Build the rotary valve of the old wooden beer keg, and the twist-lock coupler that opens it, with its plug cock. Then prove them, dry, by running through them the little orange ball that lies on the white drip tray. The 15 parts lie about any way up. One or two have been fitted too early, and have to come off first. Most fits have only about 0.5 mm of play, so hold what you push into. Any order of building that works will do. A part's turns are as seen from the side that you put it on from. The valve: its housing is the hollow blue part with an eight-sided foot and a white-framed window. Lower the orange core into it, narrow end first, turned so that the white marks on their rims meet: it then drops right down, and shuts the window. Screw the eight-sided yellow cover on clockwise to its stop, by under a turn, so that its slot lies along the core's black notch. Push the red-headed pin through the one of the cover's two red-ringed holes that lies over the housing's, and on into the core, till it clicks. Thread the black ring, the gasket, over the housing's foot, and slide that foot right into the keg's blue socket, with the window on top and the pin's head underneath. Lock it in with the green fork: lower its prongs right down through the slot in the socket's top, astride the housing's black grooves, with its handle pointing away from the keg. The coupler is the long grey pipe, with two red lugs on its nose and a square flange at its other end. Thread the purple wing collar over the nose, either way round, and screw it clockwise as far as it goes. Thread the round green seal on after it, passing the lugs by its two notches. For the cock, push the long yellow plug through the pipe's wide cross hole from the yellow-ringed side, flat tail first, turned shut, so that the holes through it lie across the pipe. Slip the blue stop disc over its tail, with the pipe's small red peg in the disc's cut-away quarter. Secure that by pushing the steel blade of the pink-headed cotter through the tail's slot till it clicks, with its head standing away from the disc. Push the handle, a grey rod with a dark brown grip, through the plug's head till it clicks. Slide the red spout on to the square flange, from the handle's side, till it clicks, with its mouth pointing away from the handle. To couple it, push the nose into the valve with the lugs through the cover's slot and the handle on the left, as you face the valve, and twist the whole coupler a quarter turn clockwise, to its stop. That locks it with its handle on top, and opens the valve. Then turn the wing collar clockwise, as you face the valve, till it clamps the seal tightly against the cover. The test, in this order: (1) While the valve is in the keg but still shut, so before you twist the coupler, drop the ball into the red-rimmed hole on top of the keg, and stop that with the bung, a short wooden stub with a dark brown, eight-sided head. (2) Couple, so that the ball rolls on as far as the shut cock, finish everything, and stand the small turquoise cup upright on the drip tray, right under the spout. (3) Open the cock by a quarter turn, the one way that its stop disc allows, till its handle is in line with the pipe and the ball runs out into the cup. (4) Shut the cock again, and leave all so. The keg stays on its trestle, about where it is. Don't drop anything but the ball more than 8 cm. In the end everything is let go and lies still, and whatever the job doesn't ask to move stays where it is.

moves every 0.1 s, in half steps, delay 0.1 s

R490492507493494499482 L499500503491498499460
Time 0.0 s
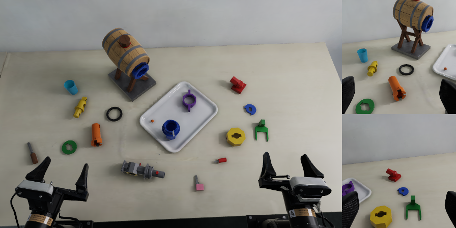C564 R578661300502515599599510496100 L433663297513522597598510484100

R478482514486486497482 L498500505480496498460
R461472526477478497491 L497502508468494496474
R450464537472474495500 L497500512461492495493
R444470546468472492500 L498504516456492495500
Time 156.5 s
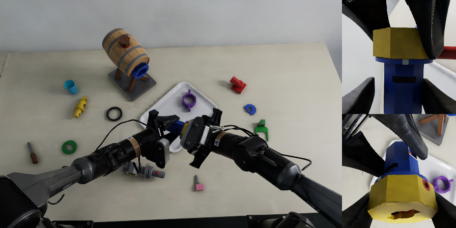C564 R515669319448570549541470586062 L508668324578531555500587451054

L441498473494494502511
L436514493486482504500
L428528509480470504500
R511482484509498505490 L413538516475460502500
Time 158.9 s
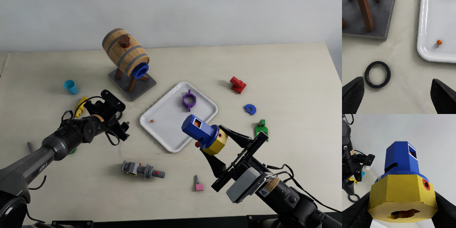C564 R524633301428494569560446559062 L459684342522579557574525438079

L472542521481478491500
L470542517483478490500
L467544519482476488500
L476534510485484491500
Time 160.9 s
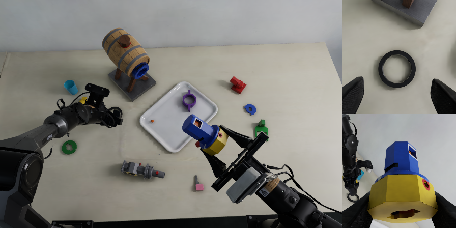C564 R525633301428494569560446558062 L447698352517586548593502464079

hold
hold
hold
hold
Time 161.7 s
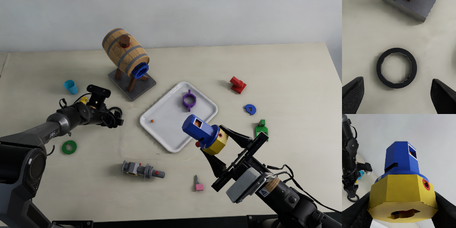C564 R525633301428494569560446558062 L447703352517587546593501463079

L507520521
L508522523
L506520519
L505514517
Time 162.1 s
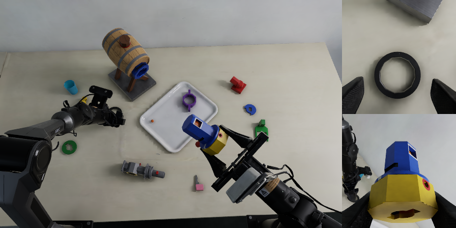C564 R525633301428494569560446558062 L448707355517587546594500465079

L505510515
L506510513
L506510513
L506512513
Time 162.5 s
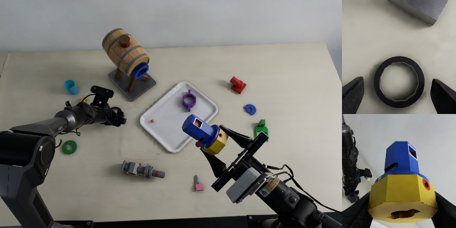C564 R525633301428494569560446558062 L448710357517587546594500465079

L507508510
L505502507
L504498505
L504498505
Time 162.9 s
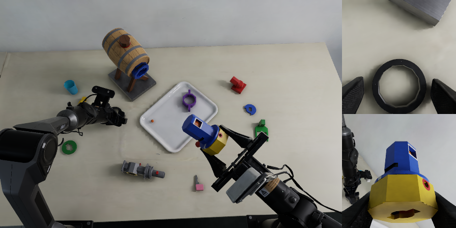C564 R525633301428494569560446558062 L448711357517587546594500465079

L502498506
L502498506
L503498503
hold
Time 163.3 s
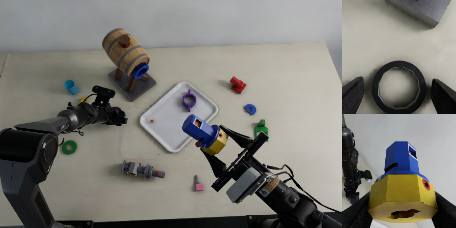C564 R525633301428494569560446558062 L448711358517587547594501465079

hold
hold
hold
L499500498500500500467
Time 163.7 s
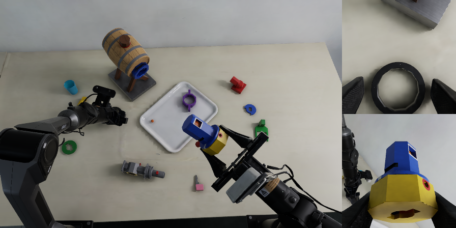C564 R525633301428494569560446558062 L449711358517586548594501465079

L500500500500500500467
L500500500500500500482
L499500498500500500488
L499500498500500500488
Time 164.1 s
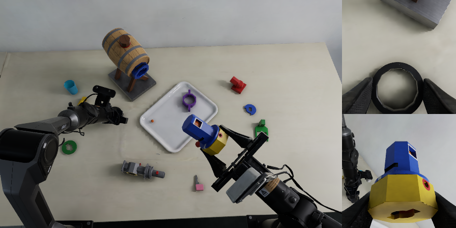C564 R525633301428494569560446558062 L449711358517586548594501465059

L499500498500500500488
hold
hold
hold
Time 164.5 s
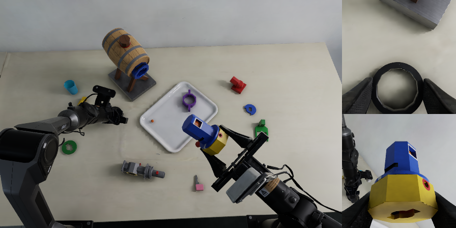C564 R525633301428494569560446558062 L449711358517586548594501465059

hold
R496518500495498498490 L499486498
R490538498487496495490 L500470500
R487546495483494496490 L511446491497500493490
R487546495482494495490 L528426484492500486490
R489538496485496496490 L525438487494500487490
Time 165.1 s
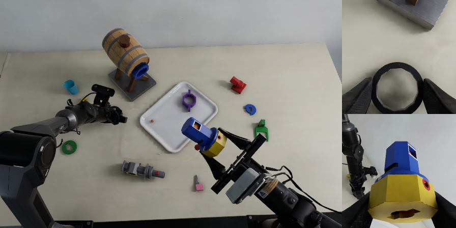C564 R524636300427497568560449562062 L449707357518587547594499465059

R490536498487496495490 L536442482493500483490
R490536498487496495490 L547444473489502479490
R490540498484496494490 L559436466486502473490
R493532499489498494490 L546448476490500478490
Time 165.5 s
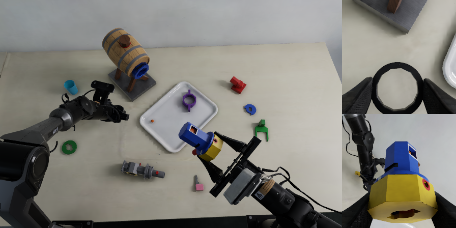C564 R523640299425501566558452566062 L455698353526587542593489465059

R496524500493498494490 L547446478493500479490
R496518502496500495490 L552440475492500477490
R496514502496500495490 L561430469491500474490
R496512502 L547444478493500479490
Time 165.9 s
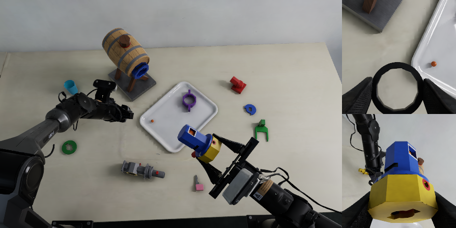C564 R523642299425504566557453568062 L462691349536585538591477466059

R498512501 L546444476493498479490
R498510501 L549440472493498475490
R498506501 L557428466492498471490
R498504501 L545444474492498477490
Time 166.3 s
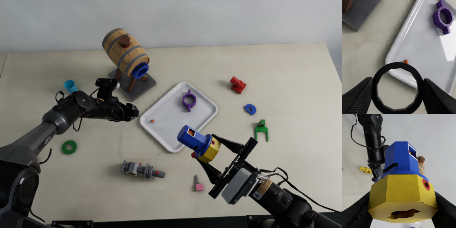C564 R522643299425505566556453568062 L469682345545582535588465469059

R500502500 L546444471490498478490
L549438468489498474490
L554428464489498470490
L557422460488500466490
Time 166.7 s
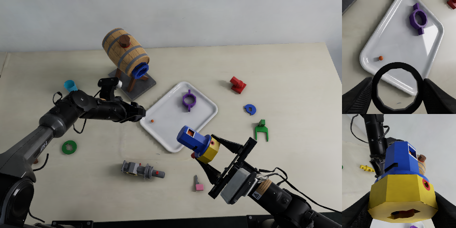C564 R522644299425506566556453568062 L476675340554577532584452473059

L557422456485500465490
L552426458484500468490
L550424454484502468490
L547420453484504468490
